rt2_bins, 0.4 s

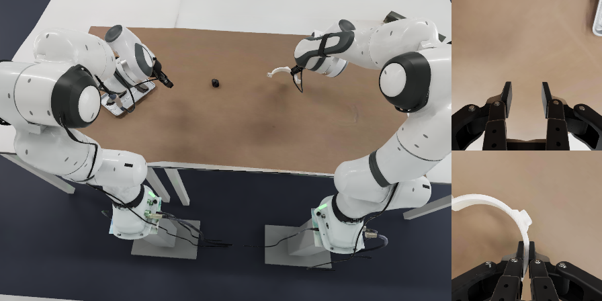R 587 -232 79, 28 29 -92, 68 -73 -2, 7. L 470 322 99, 27 -28 -92, 72 69 0, 38. Camera -285 29 969, 45 2 -89, 6 -100 1

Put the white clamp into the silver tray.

0 115 208 131 127 129 154 254 141 45 138 127 128 108 159
